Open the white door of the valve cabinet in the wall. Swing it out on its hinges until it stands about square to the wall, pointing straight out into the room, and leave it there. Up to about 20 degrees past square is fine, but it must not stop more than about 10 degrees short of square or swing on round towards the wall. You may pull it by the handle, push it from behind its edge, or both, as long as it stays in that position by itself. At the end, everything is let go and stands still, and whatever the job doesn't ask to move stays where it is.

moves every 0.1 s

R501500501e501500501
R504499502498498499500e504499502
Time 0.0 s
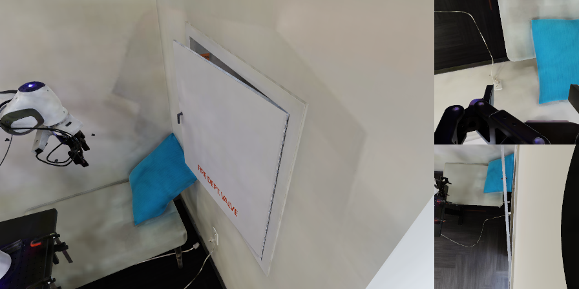C537 R371680457515598515473489596089e265590380

R508497505496495497500e509498505
R515494509493492495500e516497508
R521492514490489494500e523496512
R528490519488486492500e530495516
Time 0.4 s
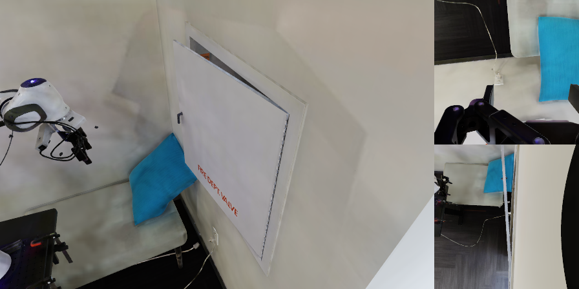C537 R374679459520597510466497594089e268590381

R534490523485484491500e537495521
R539488527483482490500e542496524
R544487532482481489500e546498528
R548486536481480488500e550500531
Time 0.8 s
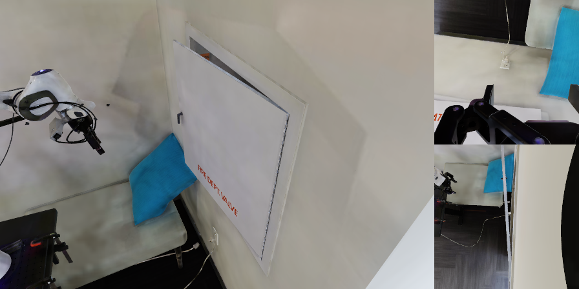C537 R385675467532595500450517585089e278589387

R553484540479479487500e552503534
R556483544478479485500e554507537
R559481549478479484500e555511540
R561481553479479483500e555515542
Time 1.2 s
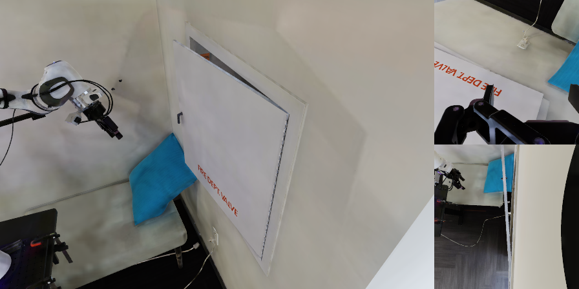C537 R401669479549586490439543567089e292590396

R563480556479480482500e554519543
R563479559479481481500e553524545
R561478561480482480500e551528545
R559478564481484479500e548531546
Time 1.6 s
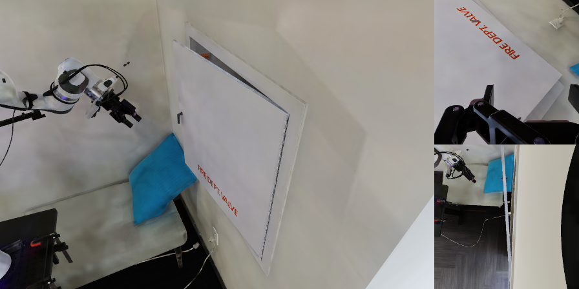C537 R418663496569571487439567543089e305596407

R556478563482485478500e545535545
R552479562483487478500e541538544
R548480560485488479500e538540543
R543481557486490480500e533541541
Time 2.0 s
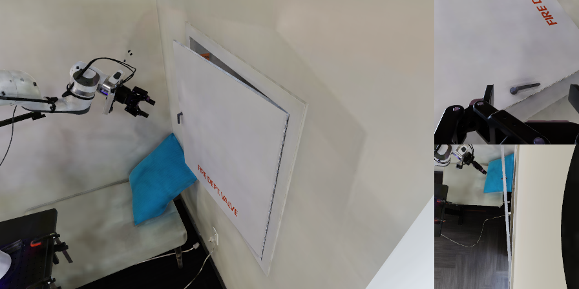C537 R432657514586551490452585522089e316605418

R539481553487492480500e529541538
R534483548488493481500e526541536
R529484543490494482500e522539532
R524486537491496484500e518537528
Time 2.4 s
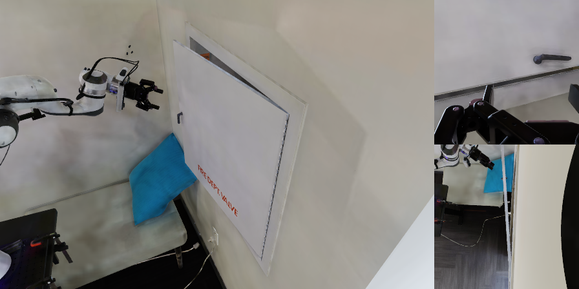C537 R440652528595532494469595509089e322614427

R520488531492497486500e515533525
R516489525493498489500e512529521
R513491519495499491500e509524517
R509493512496500494500e506518512
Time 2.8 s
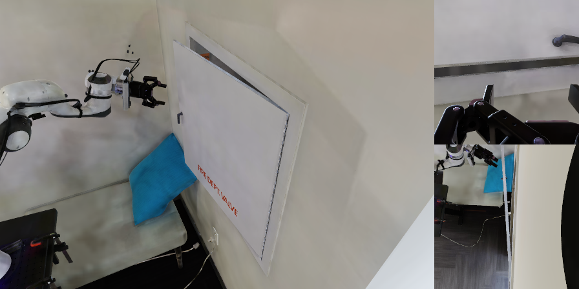C537 R444650535598521496479598503089e325621432

R506495506497501496500e504513509
R504496503498502497500
R502497501498502498500
R501498501
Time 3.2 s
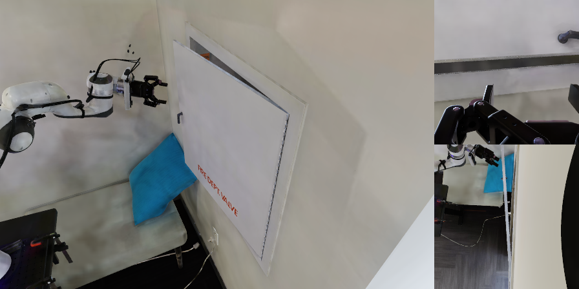C537 R445649536598519496481598502089e326623434

R501498500
hold
hold
hold
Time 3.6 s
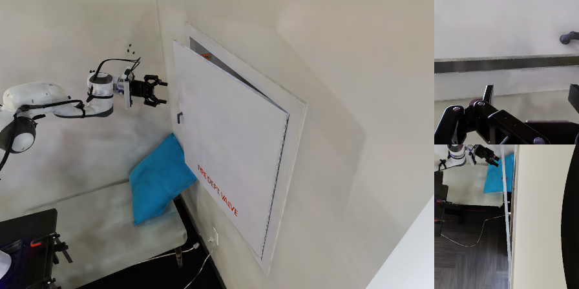C537 R445649536598518494482598501089e326624434

hold
hold
hold
hold
R509500500500499500460
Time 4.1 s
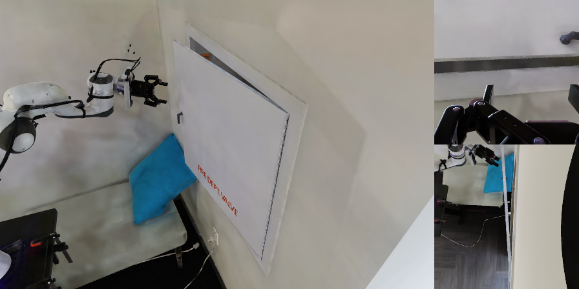C537 R446649536598518494482598501087e327625435

R519500500500498500460
R532500500500497500460
R542502501500496501460
R547503501501495501460
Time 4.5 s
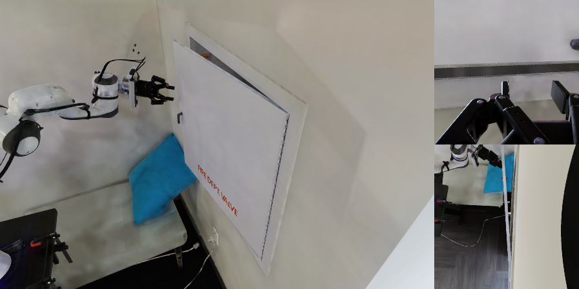C537 R453648535598517494483598500050e329629435

R548503502501496501460
R541502502501497500460
R534501502501497500466
R523501501501497500476
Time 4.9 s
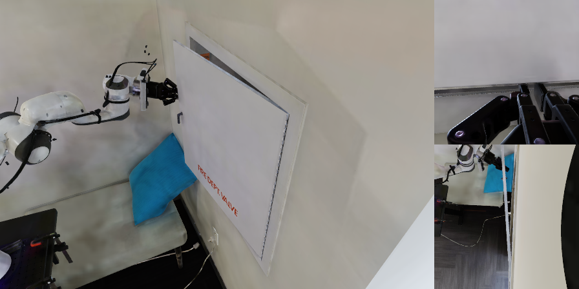C537 R464649533598517495483598499010e334637437

R515500499502497500486
R505499498502498501500
R497498496
R489498490501501501500
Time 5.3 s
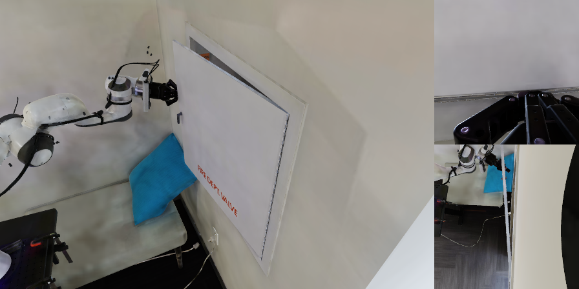C537 R466649532598517495483598500000e335639437

R481499485501503502500
R471499476501507502500
R462499469502509503500
R456499463502511503500
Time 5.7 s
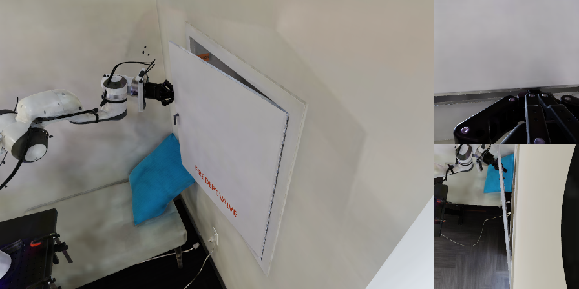C537 R462649530598518490482598500000e333634436

R453500458502511504500
R452501454501511504500
R453502451501511504500
R454502449502511503500
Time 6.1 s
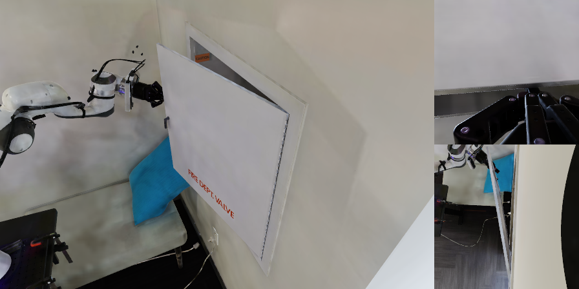C537 R449648521595521478480598503000e327622431

R455502449502511503500
R456503448502511503500
R456503447502510503500
R457503448502510503500
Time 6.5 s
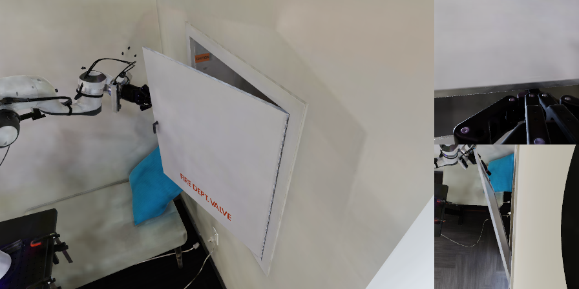C537 R438648510592523469478597506000e321613427

R457503447503509503500
R458502446503509503500
R460502447503508503500
R460502446503508503500
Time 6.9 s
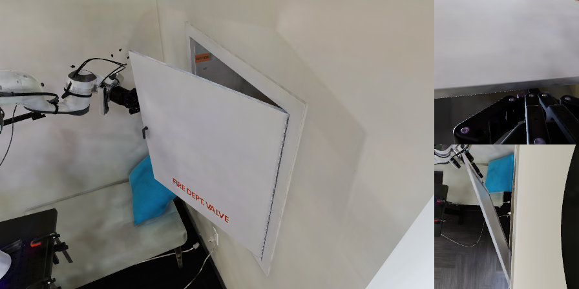C537 R428648500589526461476597509000e314606421

R461503445503508503500
R462503445504508503500
R463503444504507503500
R464503443504507503500
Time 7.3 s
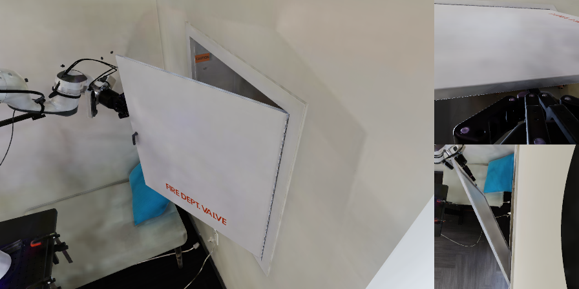C537 R419649488585529456473596512000e308599415

R465502444504507503500
R465502442504507503500
R466502442504507503500
R467502442504507503500
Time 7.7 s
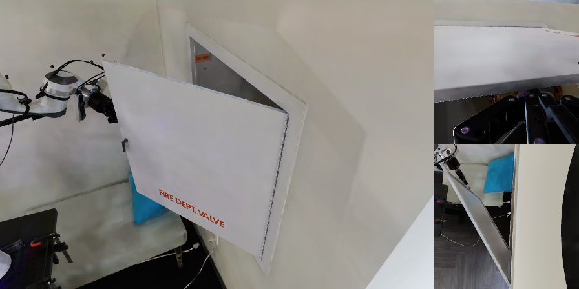C537 R412648478581532452471595514000e301595409

R468503442504507503500
R469503441505507503500
R470503442505506502500
R472503442506506502500
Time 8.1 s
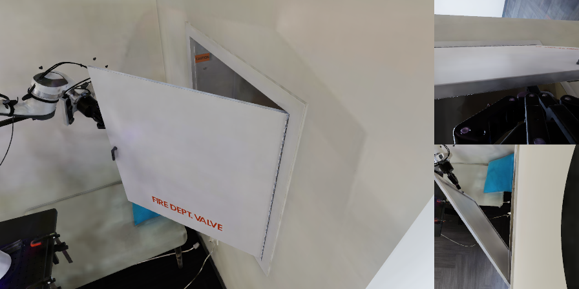C537 R403648463577535446469593517000e292591401

R473504441506505503500
R476505443507505503500
R477506442507504503500
R478506442507504504500
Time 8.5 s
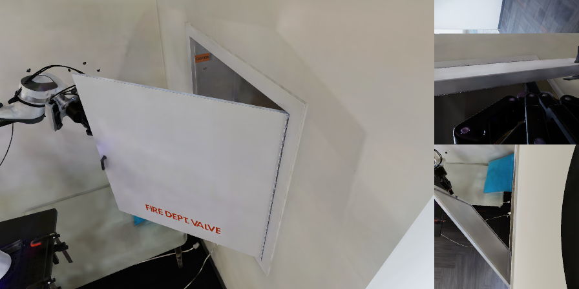C537 R397648450573538443468592522000e282589393

R479506443507503504500
R480506443506503504500
R481506443506502504500
R482506444506502504500
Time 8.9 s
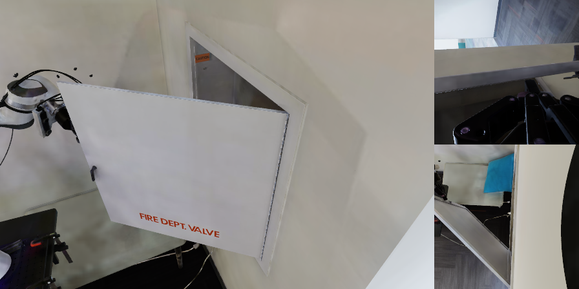C537 R392648436569541441467591525000e273589385

R483506444507502504500
R483506443507502504500
R484507445507502504500
R485507445507502504500
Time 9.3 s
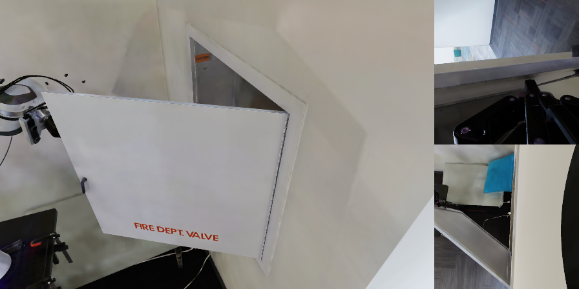C537 R389647421565544439466590528000e264591377

R486508445507502504500
R487508447508501504500
R489509447508501503500
R489509446508501503500
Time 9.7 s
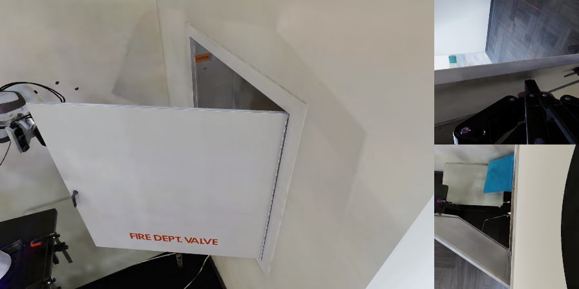C537 R387647406562548438464588532000e257594370

R490509449507501503500
R492509448507500503500
R494508449507500502500
R496507450506499502500
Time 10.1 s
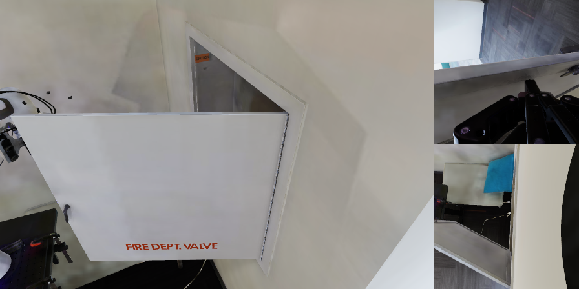C537 R385648392558552437462585536000e250598364

R497507450506499501500
R498507450506499501500
R499507452506499501500
R500507452506499501500
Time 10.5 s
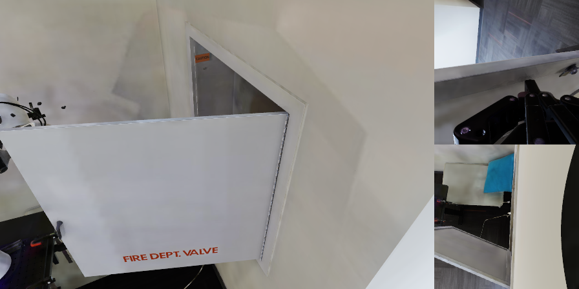C537 R385647377555555437461584538000e244602360

R502507452506499500500
R502508454506499500500
R504508454506499500500
R505508454506499500500
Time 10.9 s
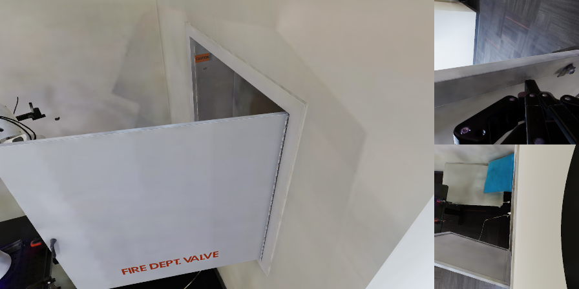C537 R387648362553557437460582541000e241605358

R506507457505498500500
R508507456505498500500
R509506456506498500500
R511505458506499500500
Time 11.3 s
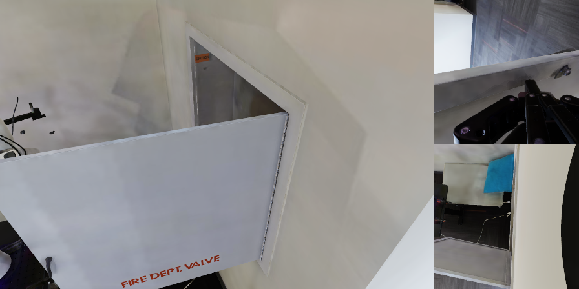C537 R389649350552559438459581543000e239606357

R513504457506499500500
R515503458505498500500
R517503461505498500500
R514503471504499500500
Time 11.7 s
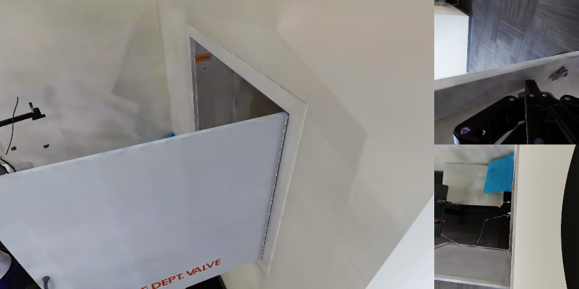C537 R392649336550562440458578546000e240606355

R514503476504499499500
R514503480503498499500
R513504482503498499500
R511504483503498499500
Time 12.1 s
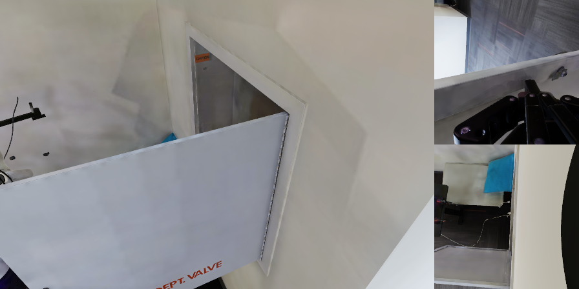C537 R394649330550563440457578546000e243604355

R510503485504498499500
R509503488504498498500
R508503490504498498500
R508503491503498498500
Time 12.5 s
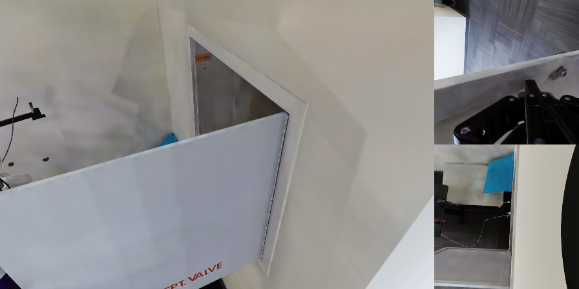C537 R396649326549564441457577547000e245603355

R508503491503498498500
R507503492503498498500
R506503494503498498500
R505503497503498498500
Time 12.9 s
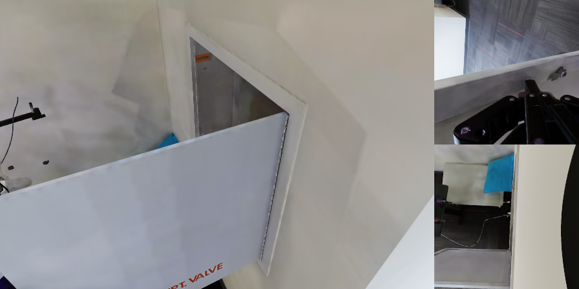C537 R397649323549564440456577547000e246603355

R505503499503498498500
R504503500503498498500
R504503500503498498500
R504503500503498498500
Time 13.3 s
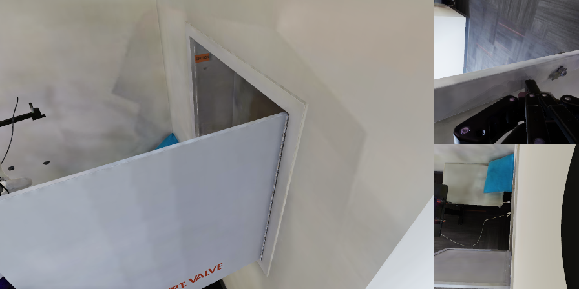C537 R398649323549564441456577547000e246602355

R503503500503499498500
R501502500
hold
hold
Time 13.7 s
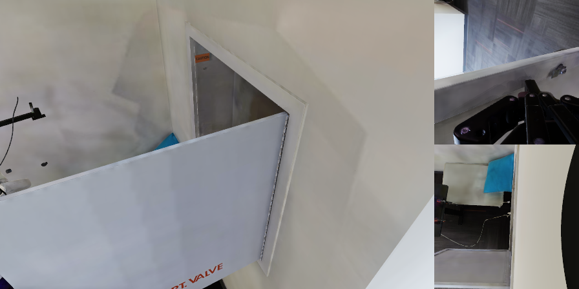C537 R398649323551564443457577548000e246603355

hold
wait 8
R489489512
R480477523
R467463535500500500540
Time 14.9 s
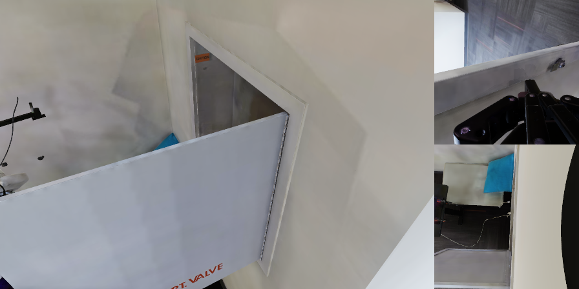C537 R398647325552564443458577549000e245603355

R457454542499500501540
R463467530499500502540
R473483516499500502540
R484498503499500503540
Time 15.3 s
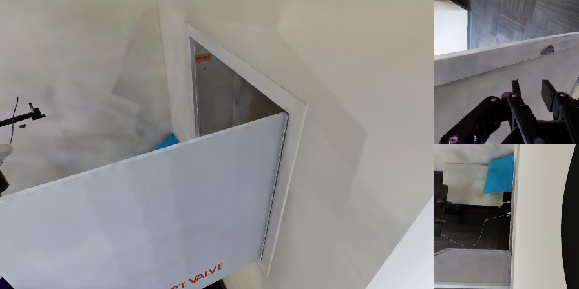C537 R389634336553563444460577549037e236609355

R490505499499500504540
R493506499499500504540
R493505499499501504538
R495503499499501503528
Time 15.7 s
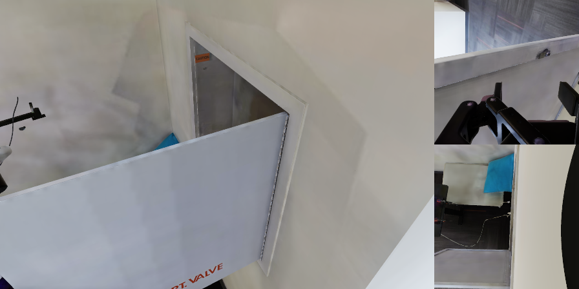C537 R388636336552564444458576549075e236609354

R496500500499500502519
R498499500499500501509
hold
hold
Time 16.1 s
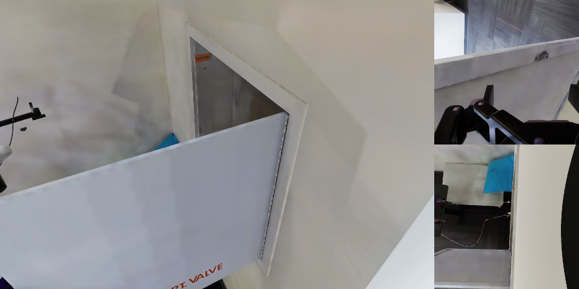C537 R387636336551565443457576548089e235609355

hold
hold
hold
hold
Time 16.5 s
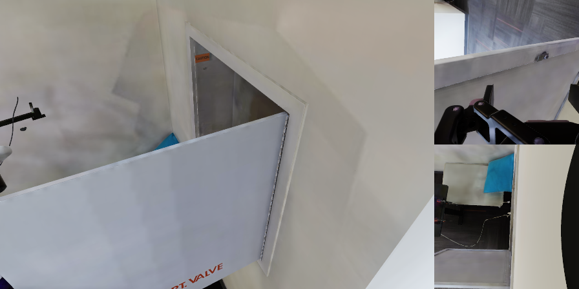C537 R387636336551565443457576548089e235609355

hold
hold
hold
hold
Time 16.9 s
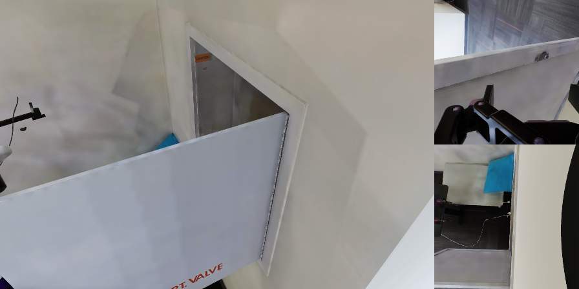C537 R387636336551565443457576548089e235609355

hold
hold
hold
hold
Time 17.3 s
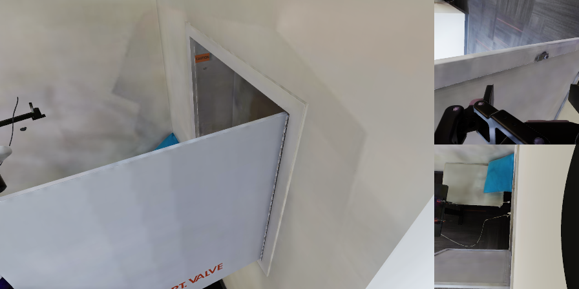C537 R387636336551565443457576548089e235609355

done
